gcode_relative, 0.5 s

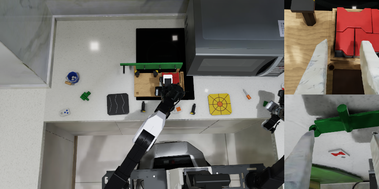R 340 -450 49, 28 -27 -92, 64 77 -3, 57. L 496 91 61, 81 -1 -58, -2 -100 -1, 31. Camera 59 219 1336, 28 -1 -96, -3 -100 0

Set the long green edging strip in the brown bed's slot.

T1 G91 G1 X0.4 Y-1.8 Z-8.1 A0.0 B0.0 C0.4 S26.8
T2 G91 G1 X-0.4 Y-0.3 Z0.2 A0.3 B0.5 C0.0 S31.6
